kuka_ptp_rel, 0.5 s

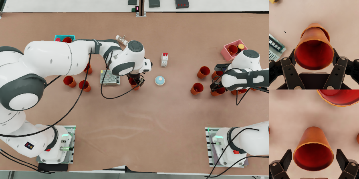R joints 18 -6 -14 -165 -4 148 2, 298 -505 60, -18 -2 -98, 8 -100 0, 88. L joints -29 23 -25 -115 10 131 -21, 336 51 117, -7 3 -100, -65 -76 2, 69. Camera -39 29 1061, 32 2 -95, 1 -100 -1

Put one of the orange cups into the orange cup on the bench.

R: PTP_REL {A1 0.28, A2 0.54, A3 -0.36, A4 0.09, A5 -0.02, A6 0.28, A7 -0.03}
R: GRIP(88.6)
L: PTP_REL {A1 -1.15, A2 3.29, A3 0.62, A4 4.15, A5 0.67, A6 -3.58, A7 -0.50}
L: GRIP(28.7)
